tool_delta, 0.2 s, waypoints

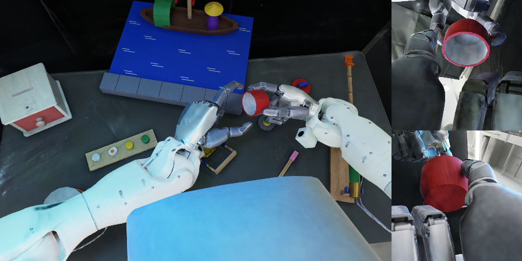R 152 604 297, -89 -26 -36, 44 -41 -80, 59, tips -49 -62 202, -47 -133 201, -20 -77 98, -1 -80 91, 17 -86 81. L 108 593 287, 89 26 37, -24 -41 88, 79, tips -58 55 199, -59 147 199, -20 75 101, 0 78 94, 18 84 83. Camera 791, 0 93 36, 100 0 0

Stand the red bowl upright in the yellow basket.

R500500500500500500457t500500500i500500500 L499500514500500500503t500500500i500500500
